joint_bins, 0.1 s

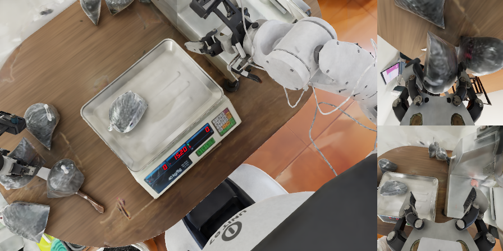R joints -66 -40 80 -136 -50 30 75, 457 -243 297, 82 12 -56, 17 -99 3, 120. L joints -6 -62 29 -45 -2 -42 -60, 545 323 97, -1 0 -100, -84 -54 0, 82. Camera 225 -1 875, 14 -12 -98, -65 -76 0

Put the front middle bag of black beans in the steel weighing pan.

128 128 128 128 128 128 128 255 123 130 127 116 121 142 120 88
